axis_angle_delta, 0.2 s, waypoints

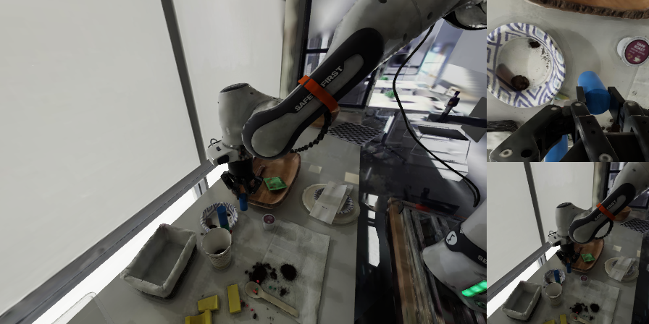R 591 126 165, -1 0 -100, -98 -20 1, 29. Camera 362 467 579, 45 -70 -56, -86 -51 -6

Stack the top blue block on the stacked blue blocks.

position: 1.1 3.9 6.9; rotation: -0.32 -0.40 -0.86 0.5; gripper: 0.0
